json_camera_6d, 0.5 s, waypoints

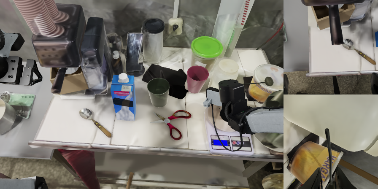R 366 -18 768, 48 -42 77, -18 -90 -39, 18. L -341 -51 567, 8 15 99, 99 6 -9, 98. Camera 721, -4 -61 -79
{"right": {"position": [0.366, -0.018, 0.768], "rotation": [-0.859, -0.053, 0.510, -0.176, -0.904, -0.390], "gripper": 0.018}, "left": {"position": [-0.341, -0.051, 0.567], "rotation": [0.069, -0.988, 0.142, 0.995, 0.057, -0.087], "gripper": 0.098}}

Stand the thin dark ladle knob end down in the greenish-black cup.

{"right": {"position": [0.372, -0.024, 0.772], "rotation": [-0.825, -0.052, 0.563, -0.216, -0.890, -0.400], "gripper": 0.019}, "left": {"position": [-0.341, -0.051, 0.567], "rotation": [0.069, -0.988, 0.141, 0.995, 0.057, -0.087], "gripper": 0.098}}
